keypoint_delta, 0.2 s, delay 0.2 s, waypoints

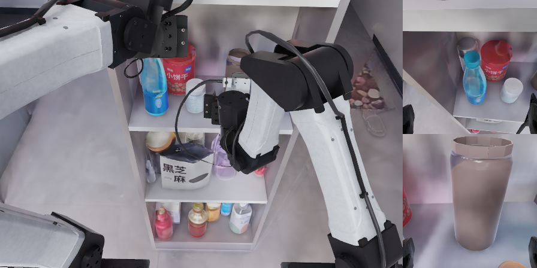R 94 565 614, 8 19 98, 100 -2 -7, 95. L -94 333 517, -12 54 83, 99 7 10, 95. Camera 283, 2 76 65, 100 -2 0

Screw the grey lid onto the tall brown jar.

R502500507500497503509499497 L506385533495524489489539464
